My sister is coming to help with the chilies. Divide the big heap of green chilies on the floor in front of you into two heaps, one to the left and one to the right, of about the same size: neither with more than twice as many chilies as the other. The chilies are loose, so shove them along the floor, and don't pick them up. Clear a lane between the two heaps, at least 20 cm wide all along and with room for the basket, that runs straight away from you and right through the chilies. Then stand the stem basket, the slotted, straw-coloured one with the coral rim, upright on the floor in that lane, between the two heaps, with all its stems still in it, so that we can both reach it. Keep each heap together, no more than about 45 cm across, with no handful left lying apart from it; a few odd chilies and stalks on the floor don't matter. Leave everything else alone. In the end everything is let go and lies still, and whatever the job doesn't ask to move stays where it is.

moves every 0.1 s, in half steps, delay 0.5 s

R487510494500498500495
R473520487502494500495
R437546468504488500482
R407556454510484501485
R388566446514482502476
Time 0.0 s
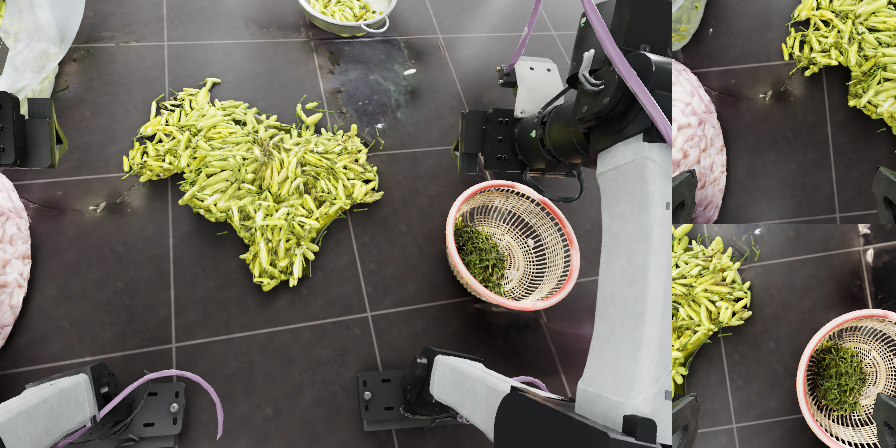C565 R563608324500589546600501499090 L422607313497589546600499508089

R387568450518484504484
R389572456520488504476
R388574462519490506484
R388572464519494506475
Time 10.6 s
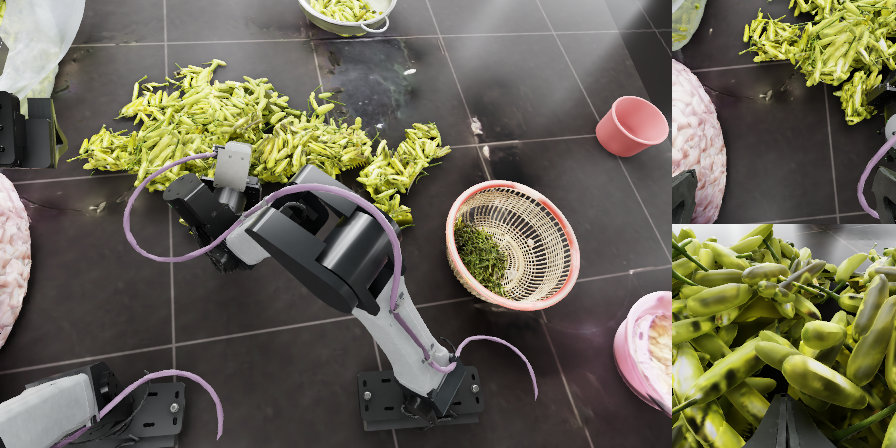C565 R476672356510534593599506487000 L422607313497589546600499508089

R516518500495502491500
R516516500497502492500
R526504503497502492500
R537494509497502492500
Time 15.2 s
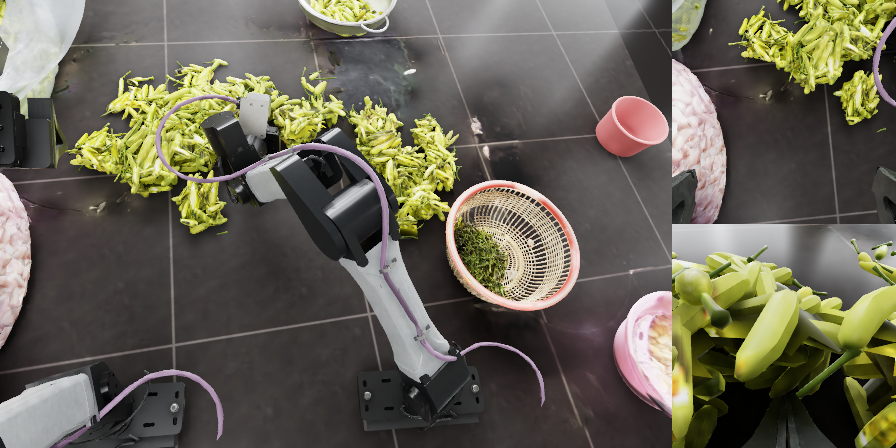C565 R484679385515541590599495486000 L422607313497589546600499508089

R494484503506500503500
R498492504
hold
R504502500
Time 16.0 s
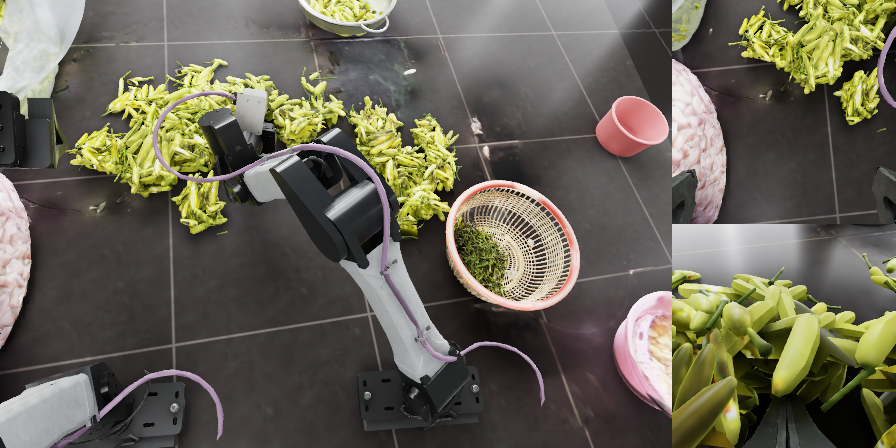C565 R481676386511539592599502488000 L422607313497589546600499508089

R504504500
R504504500
R504504500
R504504500
R502504500
R516502504
R530502506498504500500
R567502514498506500500
R600502523498508500500
R629500534500510500500
R636496541502510502500
R630496538502508502500
R627496536501504504500
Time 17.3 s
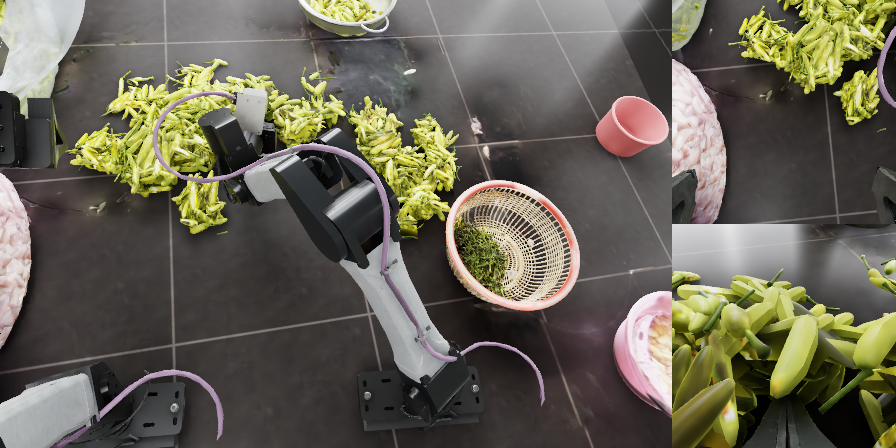C565 R482676386511539592599501487000 L422607313497589546600499508089

R623496533501504504500
R621496533500502504500
R605494529500502502500
R590494521500502502500
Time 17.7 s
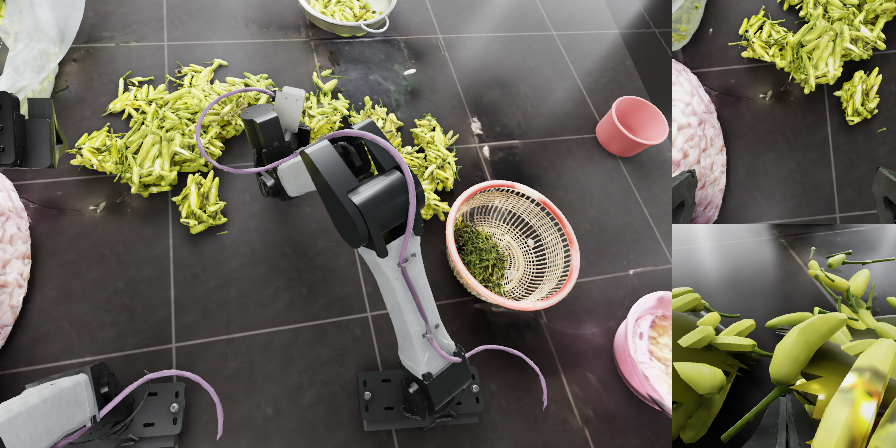C565 R502678390520539590598499479000 L422607313497589546600499508089

R528494501500488502500
R478496483500476502500
R431498471502462500500
R395498467504452500500
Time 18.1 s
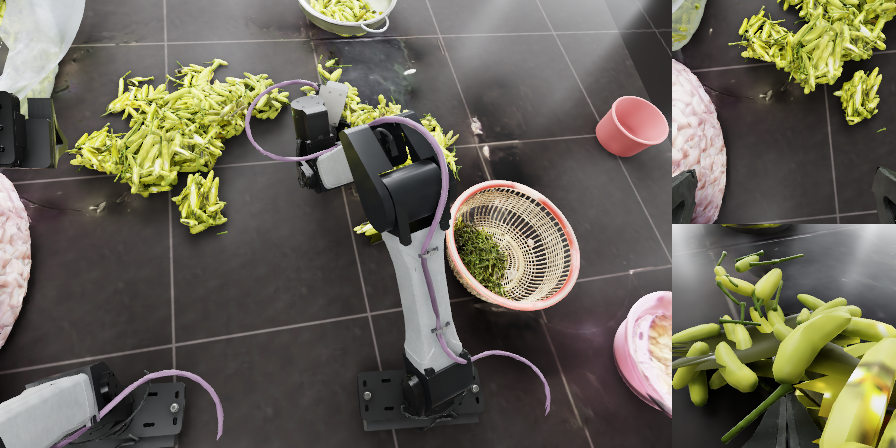C565 R522677396524539589596500474000 L422607313497589546600499508089

R376496493506448503500
R369492516503446504500
R382492544503450504500
R392508555498452504500
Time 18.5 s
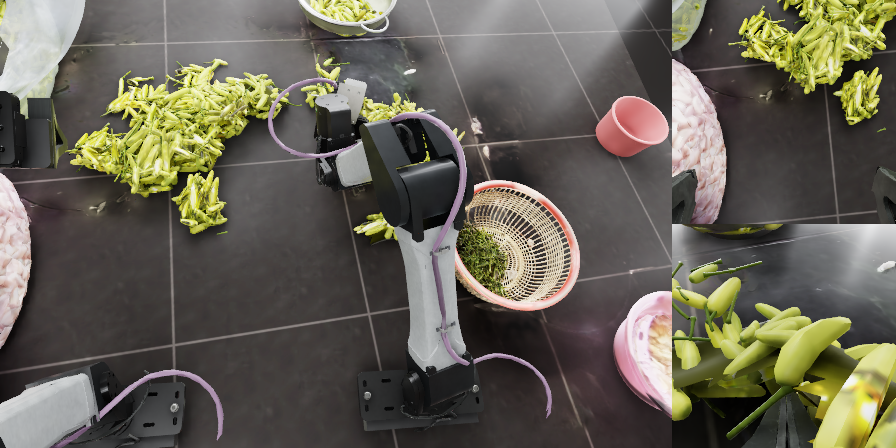C565 R528677396521539590597500477000 L422607313497589546600499508089

R402540546488454499500
R405566535481454494500
R408574529479456491500
R406570529481456494500
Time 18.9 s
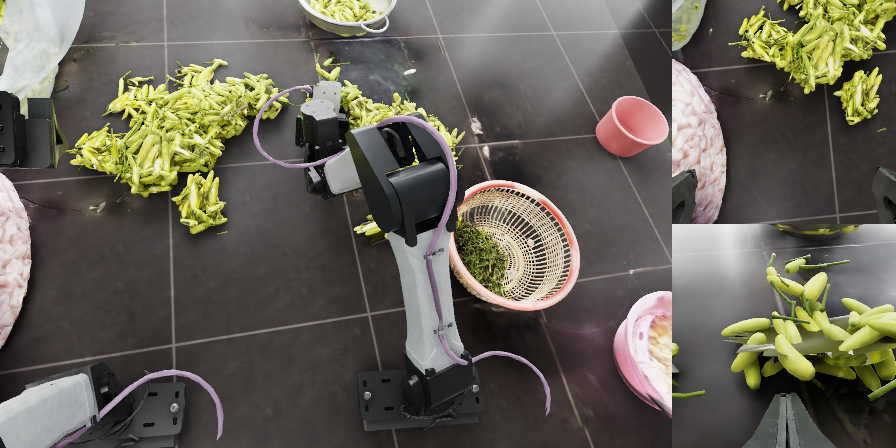C565 R512674397501536593600501498000 L422607313497589546600499508089

R396568513483460494500
R387566500483466494500
R372568472484480496500
R359570452486490496500
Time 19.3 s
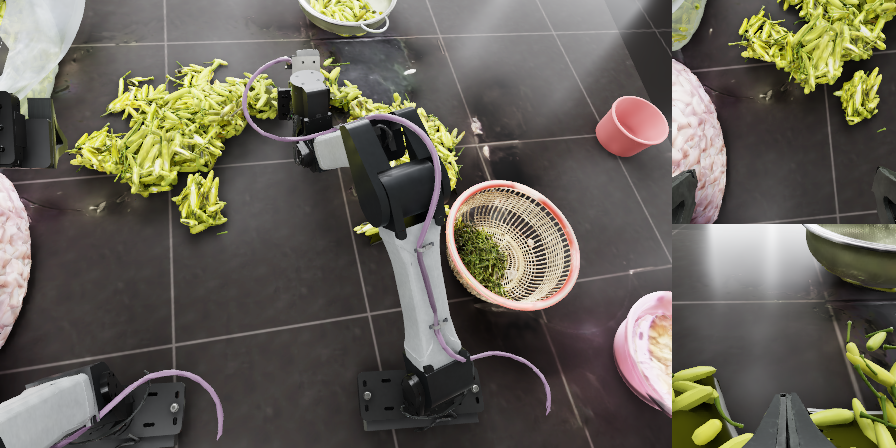C565 R498669409484532593599503516000 L422607313497589546600499508089

R356572440488500499500
R361580436486508498500
R387586440484510498500
R414594445480510496500
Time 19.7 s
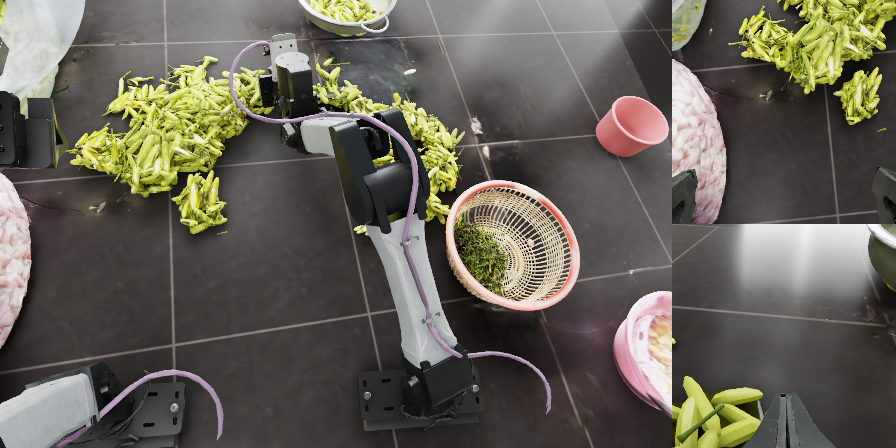C565 R485669415472532590596502529000 L422607313497589546600499508089

R478598463478514495500
R527602479477518493500
R550602488477520493500
R560602491477520491500
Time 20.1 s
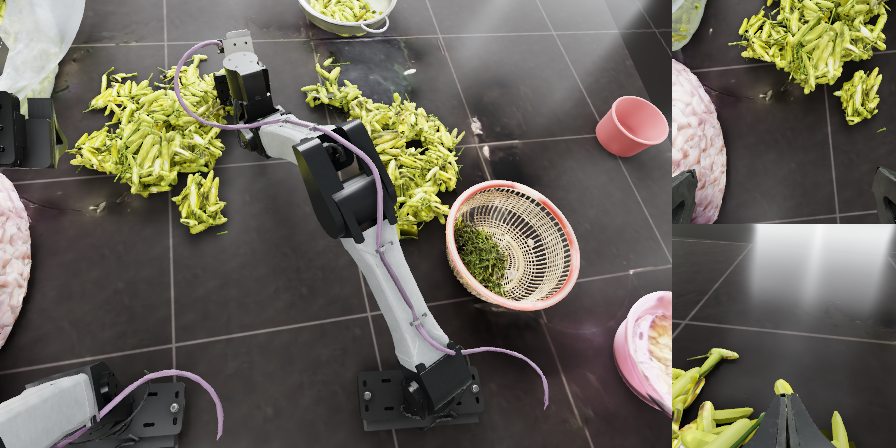C565 R464666412473527592596501528000 L422607313497589546600499508089

R552602488477516489500
R544602485477510487500
R540602485475508487500
R538602487476506485500
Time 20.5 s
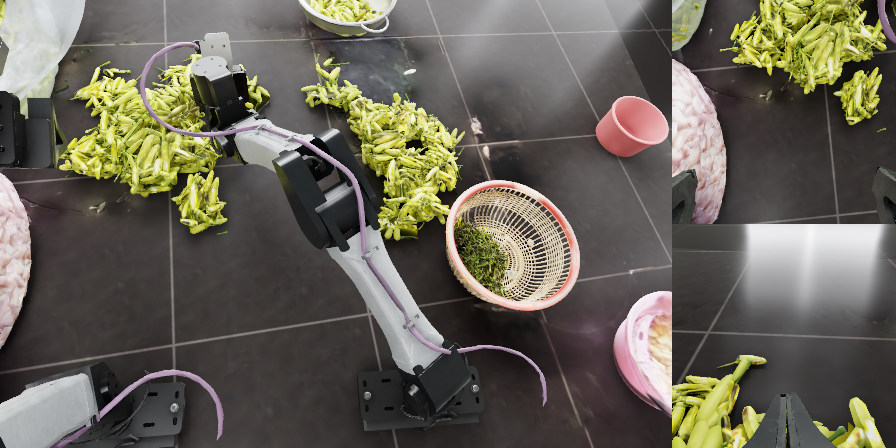C565 R458664409479525594598504521000 L422607313497589546600499508089

R536602486474506485500
R536600486474506485500
R534598486474506485500
R534598486476506483500
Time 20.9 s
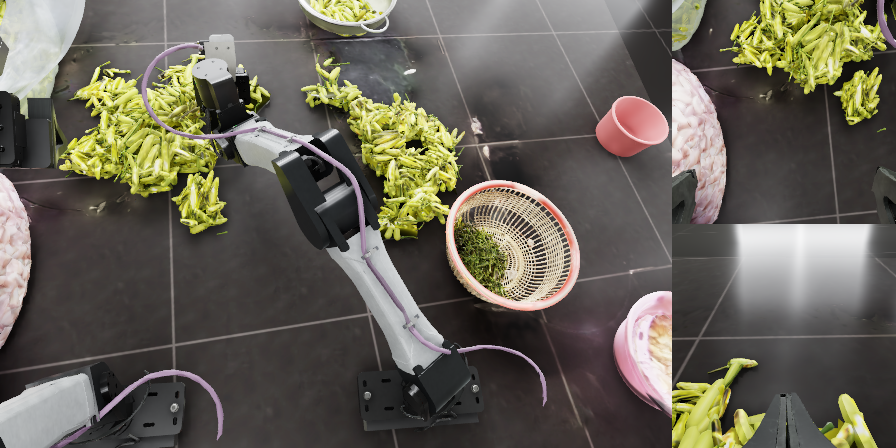C565 R460664410482524595598506517000 L422607313497589546600499508089

R534584488476506483500
R532570488476504483500
R528534487476504483500
R524498489476504483500
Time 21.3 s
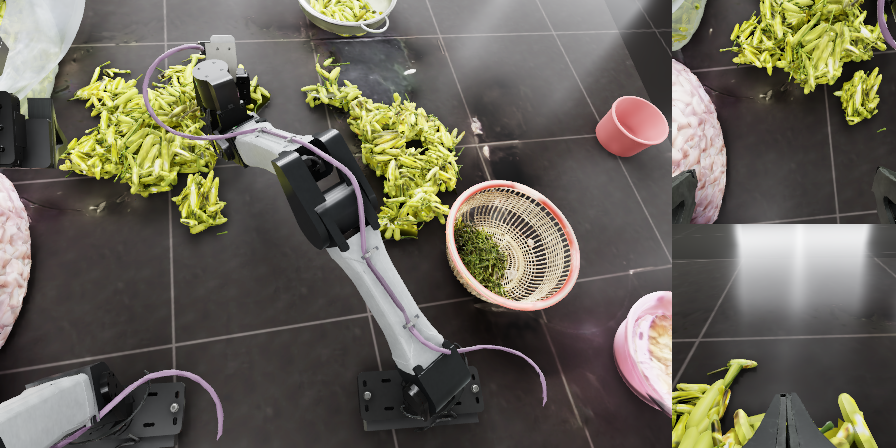C565 R460665410482523596598507517000 L422607313497589546600499508089

R524474489478504485500
R519446490485502490500
R537444480490494497500
R554446472496486501500
R586464460500478504500
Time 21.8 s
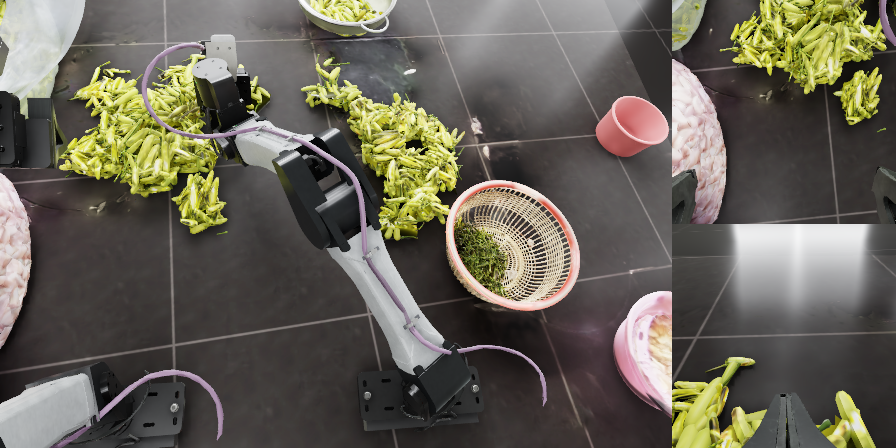C565 R461665409484527595599505515000 L422607313497589546600499508089

R600470460507470509500
R602474454511464511500
R594466453514460514500
R578454455518456516500
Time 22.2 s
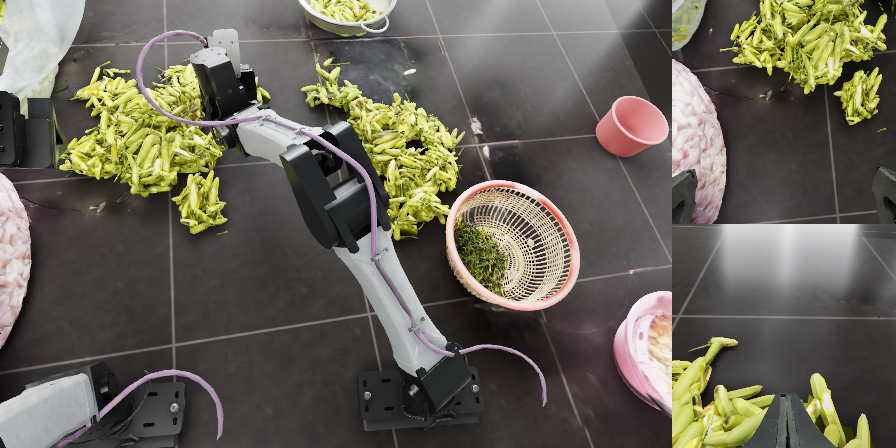C565 R467664405488538592599499514000 L422607313497589546600499508089

R568446458520454517500
R540442471522458515500
R517442480521464513500
R487444492521470511500
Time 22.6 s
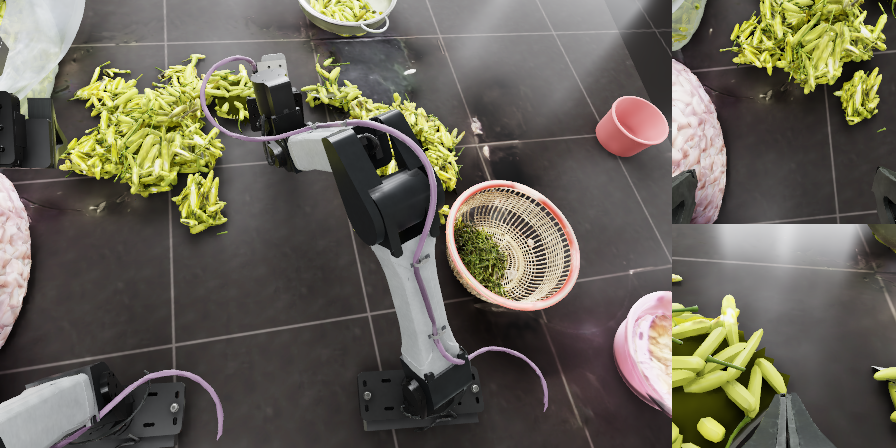C565 R489670395483547587598498520000 L422607313497589546600499508089

R470448496517476510500
R470450500517482510500
R474454501513486508500
R478458501513488508500
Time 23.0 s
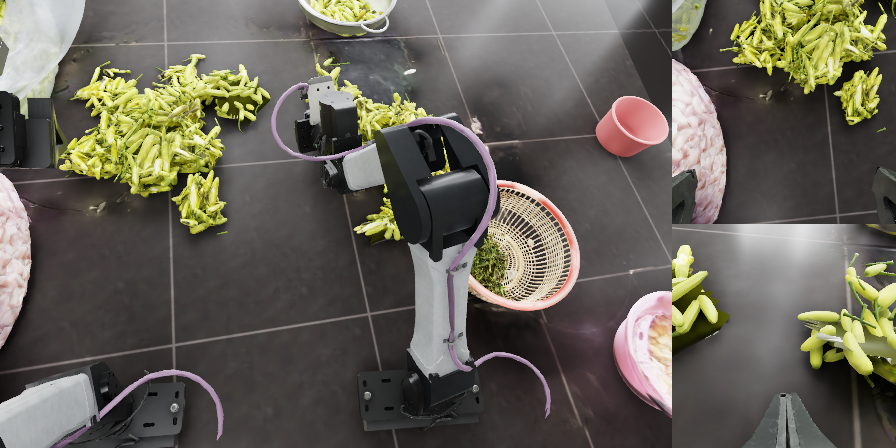C565 R507671388471546584595502531000 L422607313497589546600499508089

R478460501511488505500
R482464502511490505500
R488476501508494503500
R494490499
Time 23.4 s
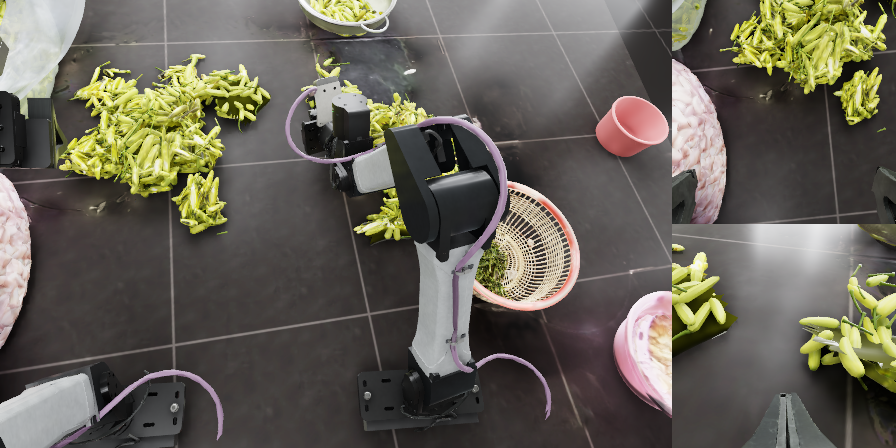C565 R507670387465543583593503537000 L422607313497589546600499508089

hold
R500506498
R500506500
R500504500
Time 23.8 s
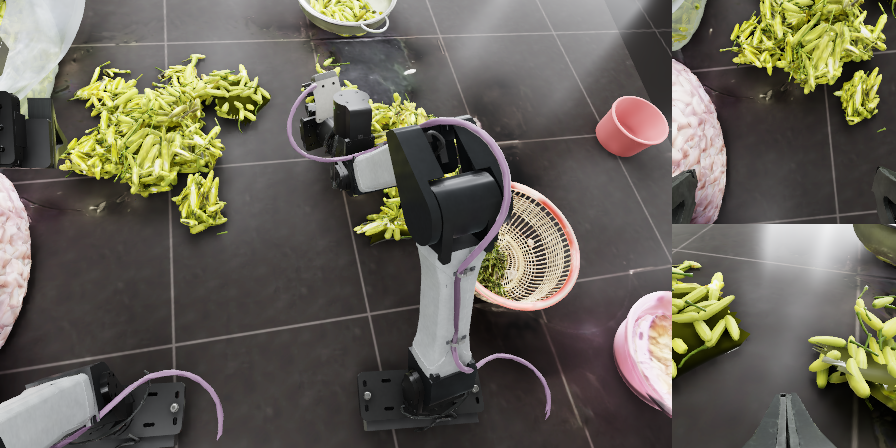C565 R505666388461539583591503541000 L422607313497589546600499508089

hold
R500504500
R500504500
R500504500
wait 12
R500514496
R503526492498500500500
R510552485494500499500
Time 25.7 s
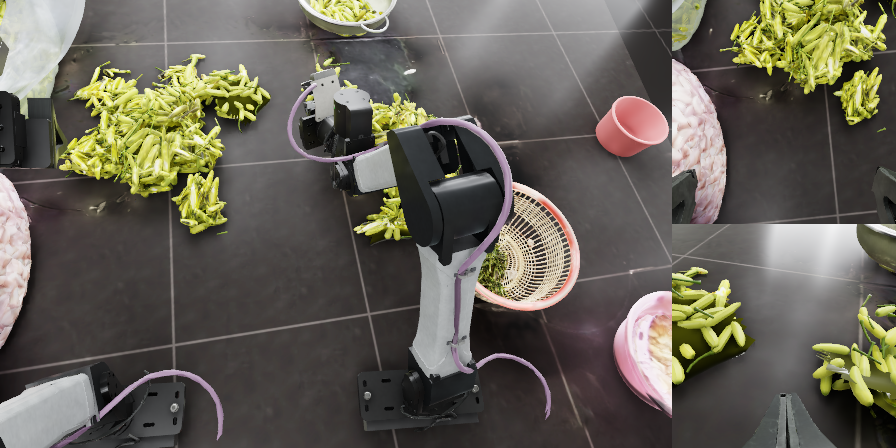C565 R504664387460537583590503543000 L422607313497589546600499508089

R517578478492500497500
R536584484492502497500
R555578495494504497500
R587552515498514498500
R617534531500524500500
R635524535498530500500
R639524533496530500500
R647526534494530497500
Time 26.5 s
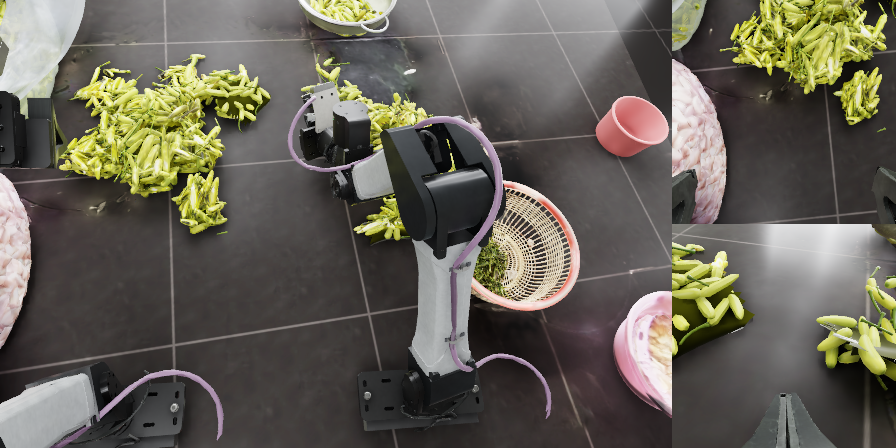C565 R506672385460541582591503542000 L422607313497589546600499508089

R653528537492532497500
R641530532490532497500
R626534524488530497500
R562540506488524497500
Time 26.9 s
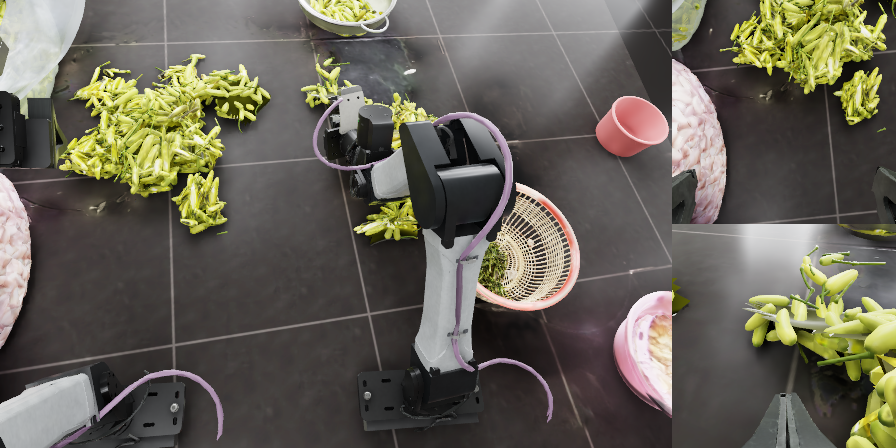C565 R521674389469541586594503533000 L422607313497589546600499508089

R509544493488520499500
R454548482490520499500
R416548477492520499500
R385548472494516501500
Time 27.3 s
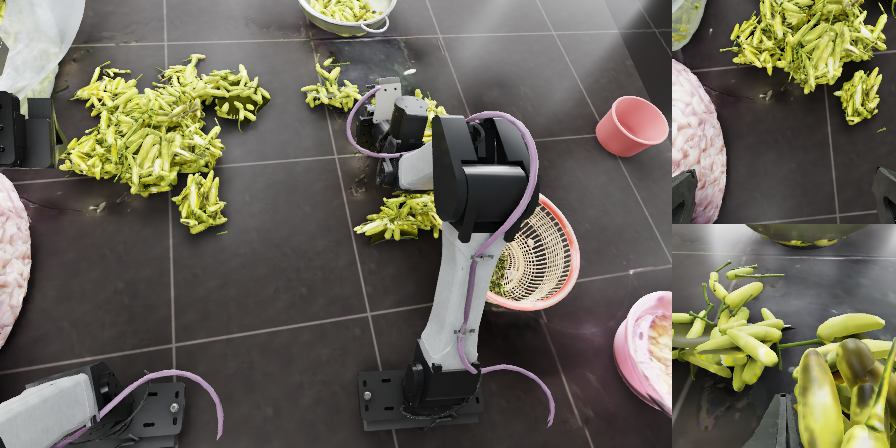C565 R539672396479539590598503521000 L422607313497589546600499508089

R382544473498518502500
R398534479502522502500
R409524487504526502500
R429510507507526505500
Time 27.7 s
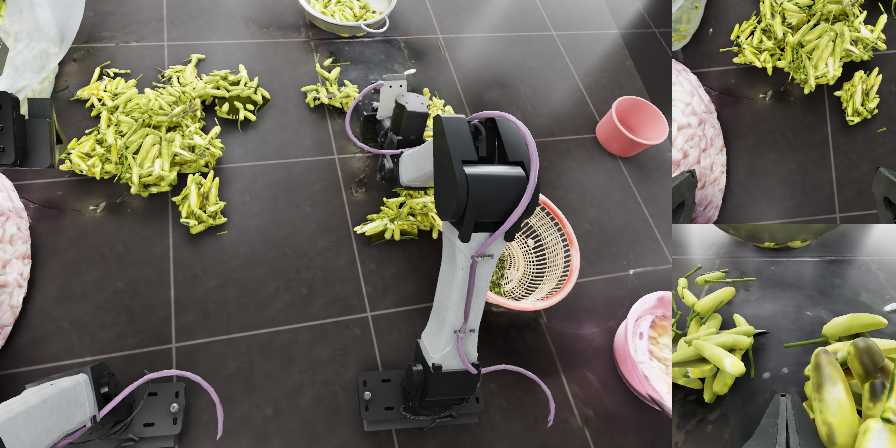C565 R539672397487540591599502514000 L422607313497589546600499508089

R445504521507524505500
R476514549504522502500
R494526568500520500500
R504532581498518500500
